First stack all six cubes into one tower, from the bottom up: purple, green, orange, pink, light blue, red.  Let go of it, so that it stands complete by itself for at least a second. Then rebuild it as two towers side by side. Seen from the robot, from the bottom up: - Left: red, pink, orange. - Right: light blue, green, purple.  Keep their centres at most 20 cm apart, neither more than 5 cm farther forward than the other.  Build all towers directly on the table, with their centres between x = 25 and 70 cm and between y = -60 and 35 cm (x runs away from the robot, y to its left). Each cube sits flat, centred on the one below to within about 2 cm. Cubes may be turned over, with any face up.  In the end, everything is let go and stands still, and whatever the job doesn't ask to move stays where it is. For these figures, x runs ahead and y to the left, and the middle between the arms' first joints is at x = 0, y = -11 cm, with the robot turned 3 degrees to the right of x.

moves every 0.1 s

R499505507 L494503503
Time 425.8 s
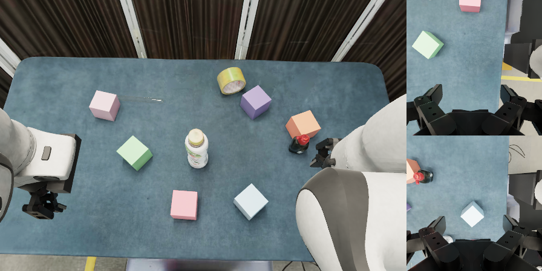C568 R557641281499600500497500400085e554556163 L429643282500600498498498400085e429556165

R498510515500499500500 L488506506
R496524535500490500500 L469513514
R493538552499481500500 L452519522
R492546562498469500500 L434523530
R492550566497460500500 L425525535
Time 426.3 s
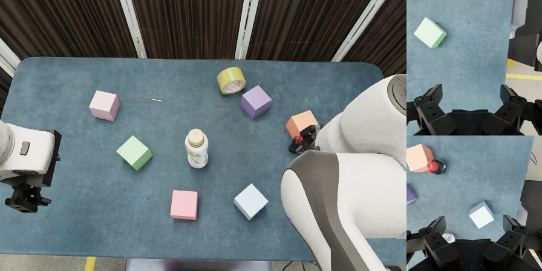C568 R554648293499600504517504402085e555552176 L416646286501600499499499400085e428554171

R495548564497455499500 L422524537
R497544562497452498500 L423522538
R498539558498451498500 L434523534499502501500
R498536555498450498500 L444524530500502502500
R498534553499450498500 L462523521
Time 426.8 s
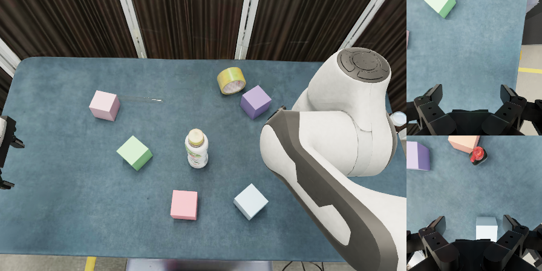C568 R551662313498600502570502429085e556549204 L392654296502600500500500400085e425549188

R497533553499450499500 L476521514
R497533553499449499500 L487515509
R496534554499449499500 L492508506
R495535556499449500500 L493504504
R494536557499449500500 L494502503
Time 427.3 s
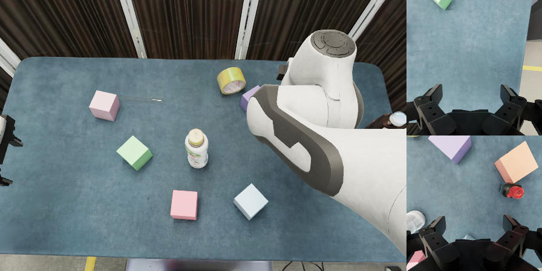C568 R550672330499600501599501487085e553553225 L388658298501600499499499400085e424549194

R493537563499449500500 L494502503
R491538568499448500500 L494503502
R490540578499451500500 L495503501
R490542586499455500500 L496503501
R492541581499468501500 L497502501
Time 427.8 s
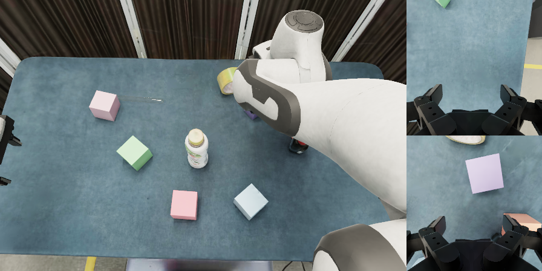C568 R545683353500600502589499546085e550564246 L387658299500600499498499400085e424549195

R494540574498480500500
R498535552497489500500
R499529535497494500500
R501519520497496500500
R501511510497497500500
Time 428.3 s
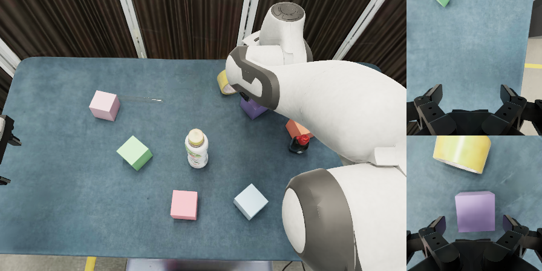C568 R543694369500600502582499557085e549577261 L387658299500600499498499400085e424549196

R502505505497498500500
R502502502
R502502501
R502503501
R501504501
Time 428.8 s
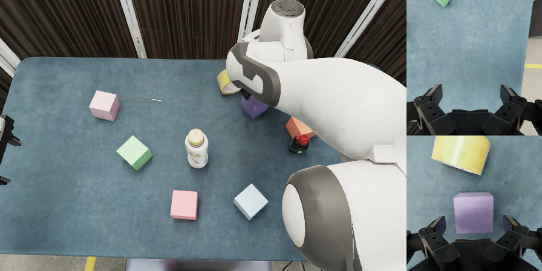C568 R544694370500600500582500558085e550579262 L387658299500600499498499400085e424549196

R500504501
R500502500
hold
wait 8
R499507502
R498515505500499500500
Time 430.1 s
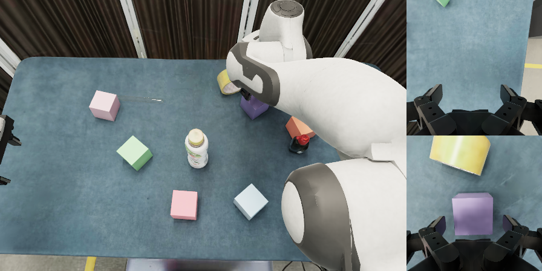C568 R544695370500600499581501558085e550580264 L387658299500600499498499400085e424549196

R498526507
R498537509
R499539510
R499536512
R500527512503499500500
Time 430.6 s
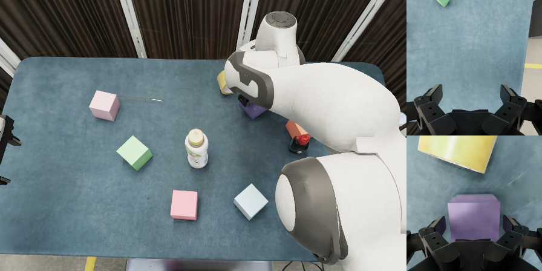C568 R543705369500600496581502559085e549585267 L387658299500600499498499400085e424549196

R500518512504499500500
R499511511504500500460
R499507510504500500460
R499496508503500501460
R498487507503501501460
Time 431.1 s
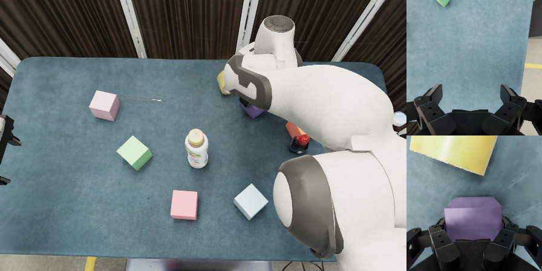C568 R543707370500600497581501559067e549586267 L387658299500600499498499400085e424549196

R493474486503511500460
R487463465502521500460
R480467440502534500460
R474474421502542500490
R477495422502536500490
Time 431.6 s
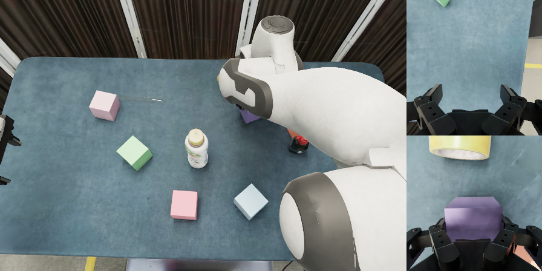C568 R538698359500600498595500532067e548576259 L387658299500600499498499400085e424549196

R482512428502528500490
R491521450502518500490
R499524470503511500490
R503515487503507501490
R503507496504505501490
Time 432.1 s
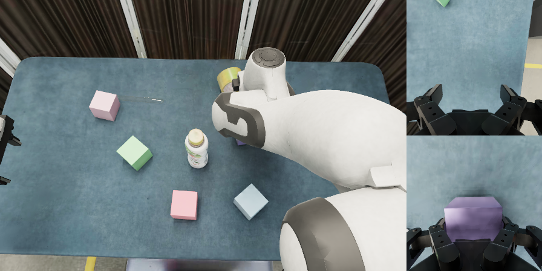C568 R535704343501600497599500517067e545569253 L387658299500600499498499400085e424549196

R502502500504505501490
R501501501504504501490
R500501500503504501490
R500502500503504501490
R501501499502503500490
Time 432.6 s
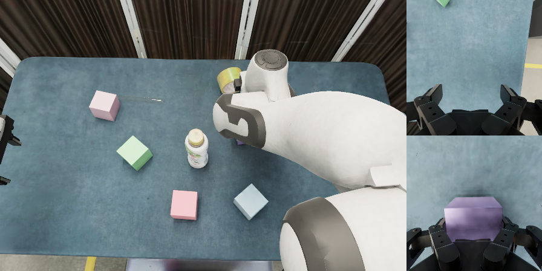C568 R535705344500600499599500515067e545569253 L387658299500600499498499400085e424549196

hold
R499499498
R498498499
R499498499
hold
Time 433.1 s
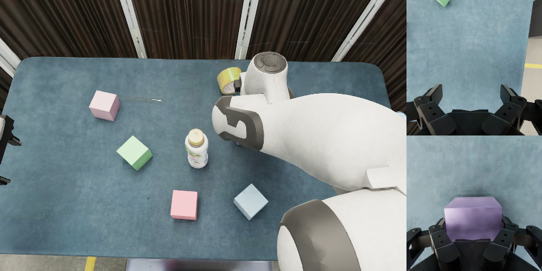C568 R535705343500600500599500513067e545569252 L387658299500600499498499400085e424549195

hold
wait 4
R500503499
R500506499
R500508498499500500490
R500510499
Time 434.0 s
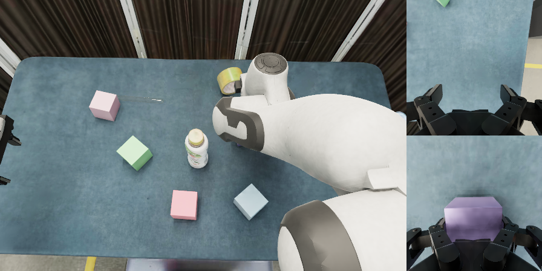C568 R535705342500600499599500513067e545569252 L387658299500600499498499400085e424549195

R500511501
R500511502
R500509503499500500518
R500507504499500500518
R499498504500500500518
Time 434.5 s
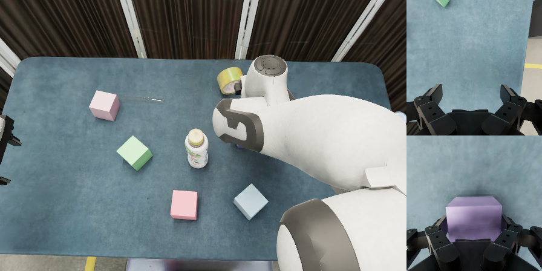C568 R535707341500600498599500513078e545569252 L387658299500600499498499400085e424549195

R499490505500500500511
R498475506
R497461506
R482451510
R467445514
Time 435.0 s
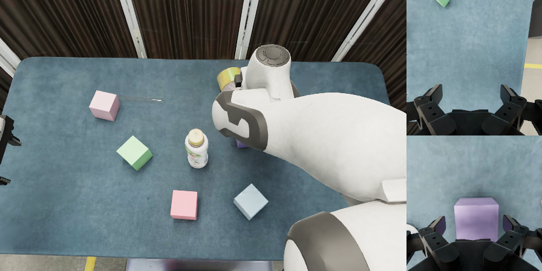C568 R534699343500600500599500513085e545566249 L387658299500600499498499400085e424549195

R444454517498499499500
R428466518497497499500
R418482512497491498500
R415493508497486498500
R416502500498480498500
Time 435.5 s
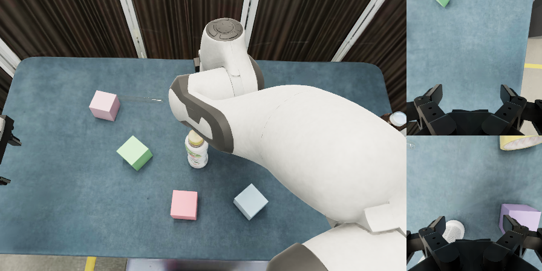C568 R504684345498600500597502522085e538565246 L387658299500600499498499400085e424549195

R418507495498475498500
R421510488498470497500
R422510484498466497500
R423511479499466498500
R424512477499466498500
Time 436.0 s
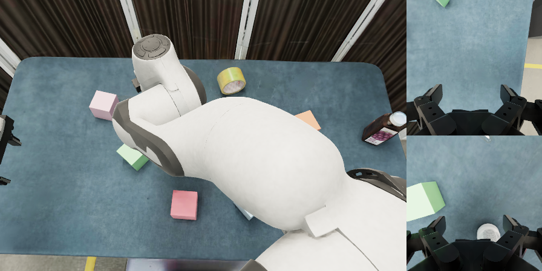C568 R472685335498600500583501556085e530568246 L387658299500600499498499400085e424549195

R427515475499471498500
R429518475499476498500
R440522480500484498500
R450525485500490498500
R468524495500495499500
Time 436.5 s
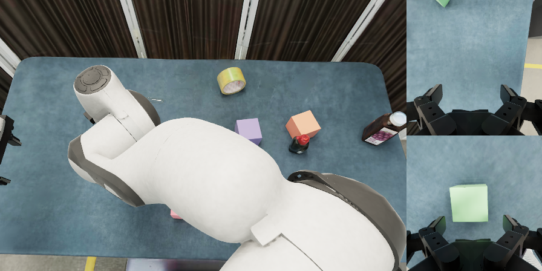C568 R448691321500600499566501575085e522572246 L387658299500600499498499400085e424549195

R480523504
R490517510
R495511513
R496506513
R496504512
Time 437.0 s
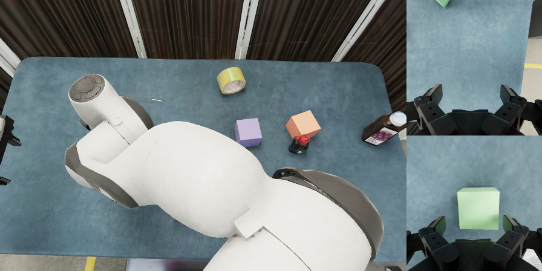C568 R445695320500600498566502575085e519575248 L387658299500600499498499400085e424549195

R497503512
R497504509
R498504505
R498503502
R498501500
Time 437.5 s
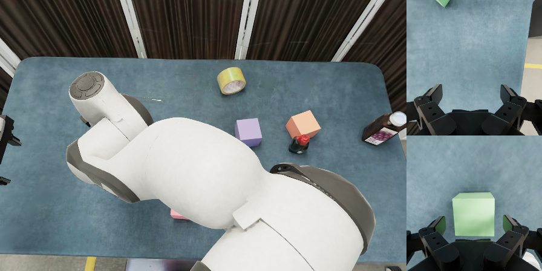C568 R444696323500600500566500575085e519577250 L387658299500600499498499400085e424549195

hold
R500498498
R501498498
R502499498
R502499498
R502499498
R502499498
R502499498
R502499498
R501506501
R500513504500499499500
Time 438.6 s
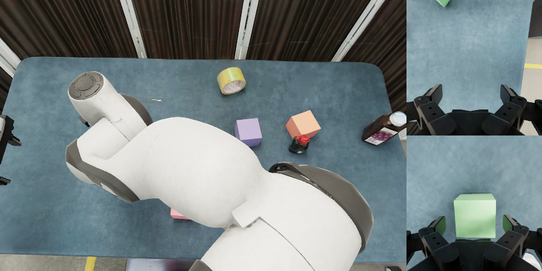C568 R444697323499600500566501576085e518578250 L387658299500600499498499400085e424549195

R498523506
R496532507
R495533508
R494532509
R494524510
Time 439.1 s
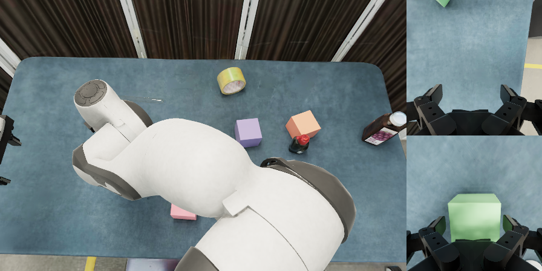C568 R444705323502600498565501576085e517582253 L387658299500600499498499400085e424549195

R494516510
R494509510502500502460
R494506509503500502460
R496496509503500502460
R497487509502500502460
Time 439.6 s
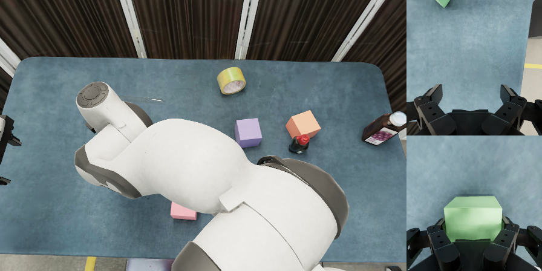C568 R444707324501600498565501576068e517583254 L387658299500600499498499400085e424549195

R515473517502502501460
R533459525502505501460
R556454532501510500460
R573454535500514500490
R583461532499519501490
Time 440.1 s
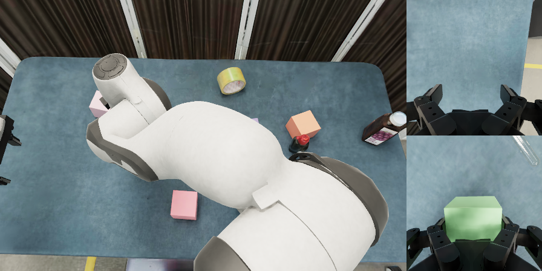C568 R458694337501600501573499568068e524577253 L387658299500600499498499400085e424549195

R586468528499522501490
R586474523498524501490
R585477519498527501490
R584478513499528502490
R585479509499528502490
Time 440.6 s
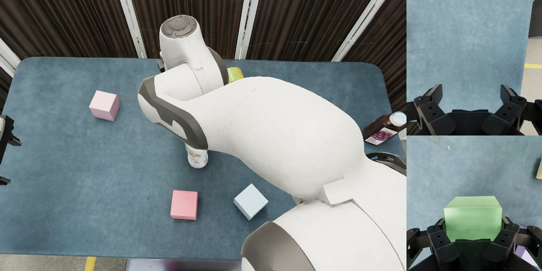C568 R492685351501600501591499541068e536571252 L387658299500600499498499400085e424549195

R586480499499525502490
R587481490499523502490
R584487477499518502490
R580491467500515502490
R561504463500509502490
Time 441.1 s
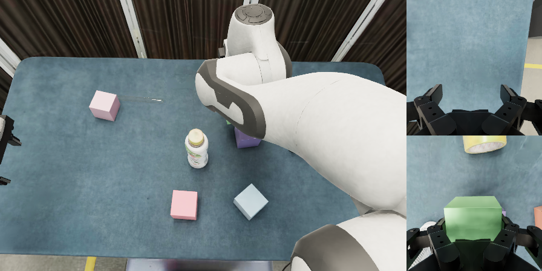C568 R527681350502600498599498515068e546564247 L387658299500600499498499400085e424549195

R544515465502504502490
R521520475502501503490
R507522484503500503490
R499514493503499503490
R498506498503499502490
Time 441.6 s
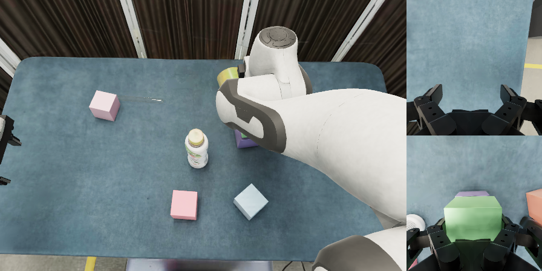C568 R536687342502600497599498512068e549562244 L387658299500600499498499400085e424549195

R497502501503499502490
R497500502503499502490
R497500502503499502490
R497500502502499502490
hold
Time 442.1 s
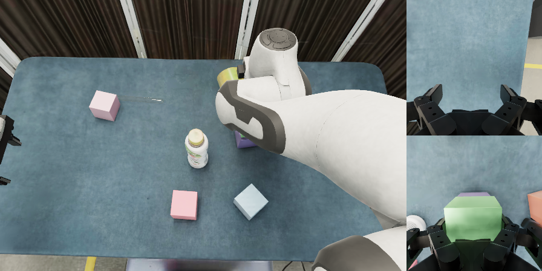C568 R535688342501600499599499513068e549562244 L387658299500600499498499400085e424549195

hold
hold
hold
hold
hold
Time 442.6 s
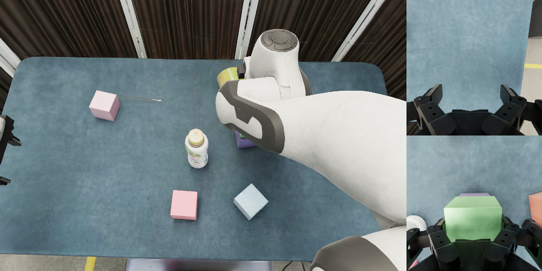C568 R535688342500600500599500513068e549562244 L387658299500600499498499400085e424549195

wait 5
R501503498
R502505497
R502507497499500500490
R502509497
R501508499
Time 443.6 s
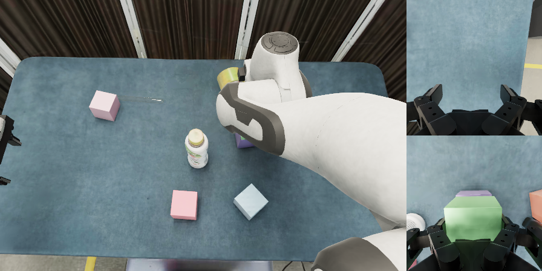C568 R536689341500600498599500513068e549562243 L387658299500600499498499400085e424549195

R501508501
R501506502499500500517
R501504503499500500517
R500497504500500500517
R500490504500500500510
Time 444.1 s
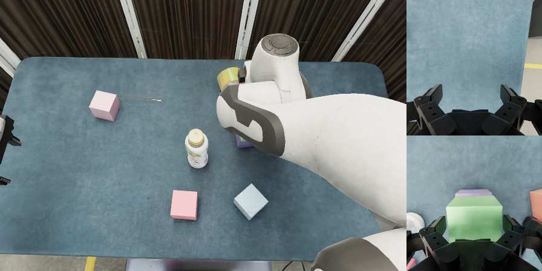C568 R536689340500600498599500513084e549561243 L387658299500600499498499400085e424549195

R501475504
R502462503
R515455502498498500500
R528453502498497500500
R552468504498494500500
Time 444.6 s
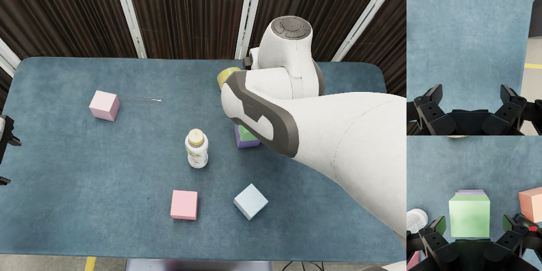C568 R540676342500600500599500515084e550558238 L387658299500600499498499400085e424549195

R570485506497492500500
R580507508497489500500
R582523510497488501500
R574538513497488501500
R567548518499489501500
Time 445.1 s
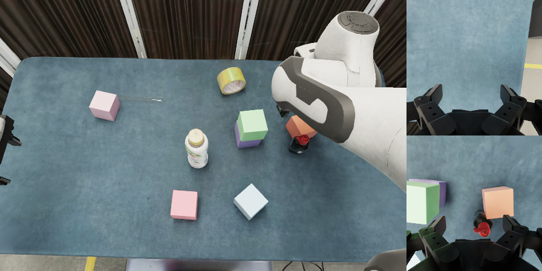C568 R569678343500600499596500528084e557559239 L387658299500600499498499400085e424549195

R549553520500492500500
R535554520500495500500
R519544518500497500500
R508534516
R503520515
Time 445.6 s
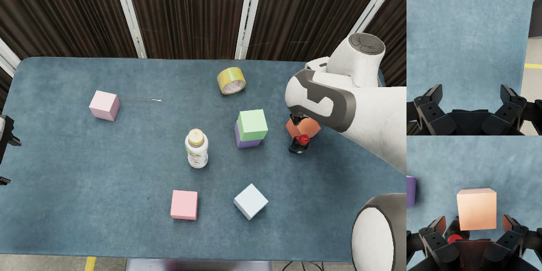C568 R580693345501600499594500534084e561565248 L387658299500600499498499400085e424549195

R502511513
R502505512
R501504511
R501505510
R501505509
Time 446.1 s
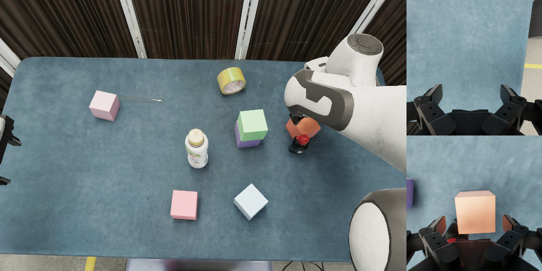C568 R580694346501600500594499534084e561566250 L387658299500600499498499400085e424549195

R501505508
R501505506
R501504504
R501502501
R500499500
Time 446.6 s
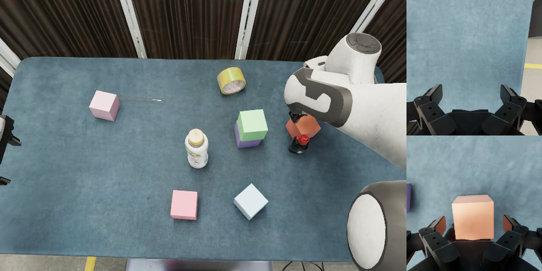C568 R581696348500600500594500534084e562568252 L387658299500600499498499400085e424549195

R499498499
R499498498
R499498498
R500498497
R500498497
R500498497
R500498497
R500498497
R500505500500498500500
R500512503500496500500
R501523504500497500500
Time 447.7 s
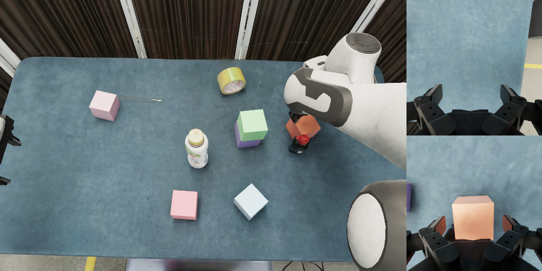C568 R581697348500600500593500536084e562569252 L387658299500600499498499400085e424549195

R501533506
R502536507
R502535509
R502526510
R502518511
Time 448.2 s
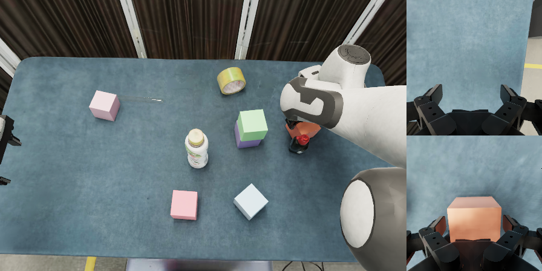C568 R580706347500600498593501537084e563573256 L387658299500600499498499400085e424549195

R502511511502499500460
R502507511502499500460
R501498510502499500460
R500489510502500500460
R491468515502500500460
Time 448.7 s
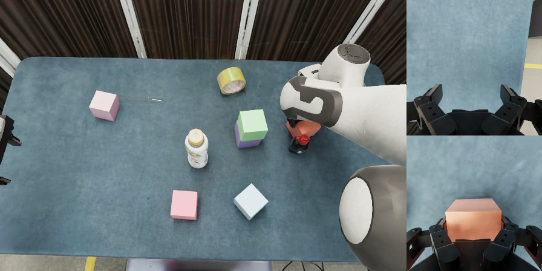C568 R580706350500600499593501537066e563573256 L387658299500600499498499400085e424549195

R481449519501500500460
R467431521501502500460
R458421523500504499490
R448420518500509499490
R444424514499513498490
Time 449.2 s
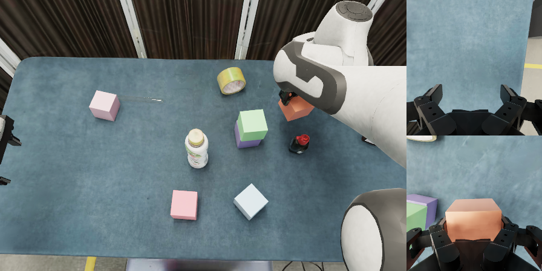C568 R567680357498600500594502534066e559566250 L387658299500600499498499400085e424549195

R439435500499516498490
R436444489499517498490
R436463472499515497490
R438477460499514497490
R453503458499510497490
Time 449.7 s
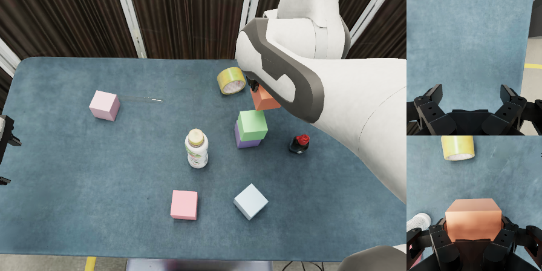C568 R541662352497600500598503518066e552559240 L387658299500600499498499400085e424549195

R469521460499507497490
R488528473500504497490
R499529486502503497490
R504520495503503497490
R504511500503502497490
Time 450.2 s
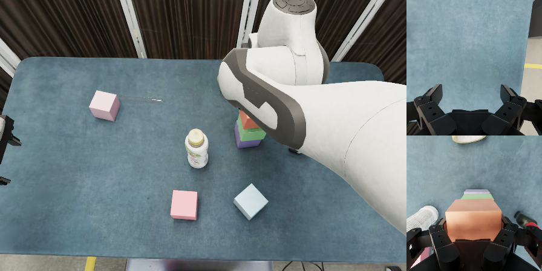C568 R535669343498600497599503515066e550557236 L387658299500600499498499400085e424549195

R504505503503502497490
R503503504503502498490
R503503504503502498490
R503503503503502498490
R503503502502502498490
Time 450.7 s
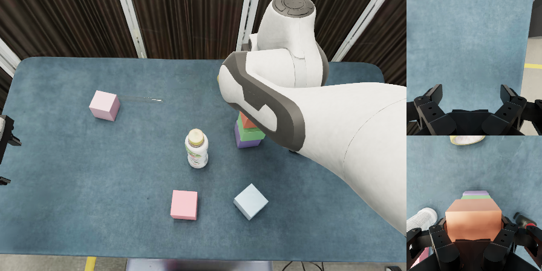C568 R535669344499600499599501514066e550557236 L387658299500600499498499400085e424549195

R502503500
hold
hold
hold
hold
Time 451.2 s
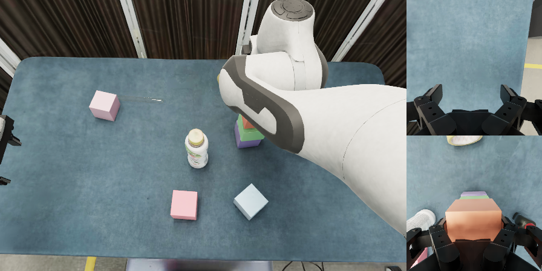C568 R536670344500600500599500513066e550557236 L387658299500600499498499400085e424549195

hold
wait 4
R500502498
R501504497499499500490
R501506496
R501508495498499500490
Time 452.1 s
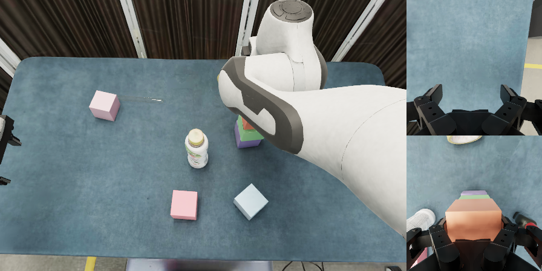C568 R536671343500600499599500513066e550557236 L387658299500600499498499400085e424549195

R501508497
R501507498
R500505500499499500519
R500504501499499500519
R500495502499499500519 L503504506501499500500
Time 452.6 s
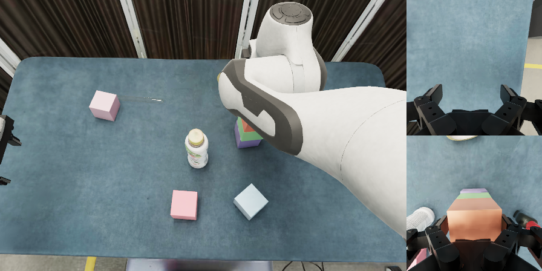C568 R536672342500600498599500513078e550557236 L387658299500600499498499400085e424549196

R500487502499499500512 L506509513
R501471499 L514521532501491500500
R502457496 L520533550501483500500
R510457475 L524542565500472500500
R518461456 L526547573499463501500
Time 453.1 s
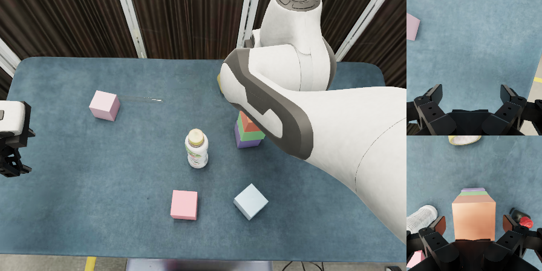C568 R537662341500600500599500512085e551555230 L393665309501600500518500402085e424549207

R527479432 L524546574499458501500
R534495413 L522542572499455501500
R538509402 L519538570500453501500
R538516399 L518534569501452502500
R537520403502498501500 L519531572501451502500
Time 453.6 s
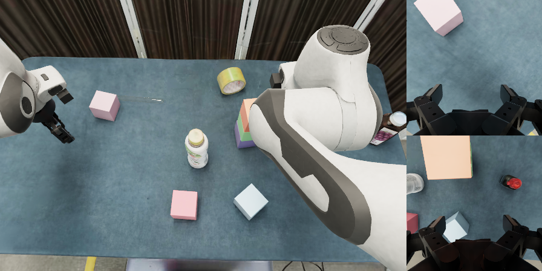C568 R550662313501600496599500512085e554549207 L403679331501600499570498428085e425555233

R535522406503498501500 L522531576501451502500
R531523418504498501500 L525531582501455502500
R527524430504498501500 L527533586501459502500
R518521453504498500500 L524533579500471502500
R512519471503498500500 L520532570499481501500
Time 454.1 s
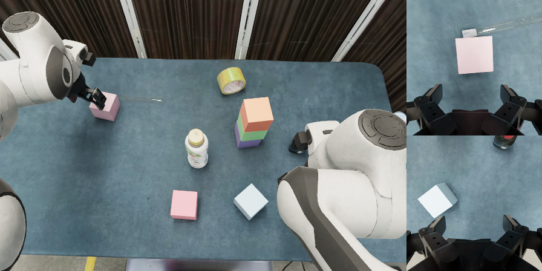C568 R561671287500600498599500511085e556549185 L413688357501600501596499472085e428567253

R507511486502498500500 L511528551499490501500
R505506495 L504524535499495502500
R506501499 L500515521
R506500501 L499507513
R506499501 L499501509
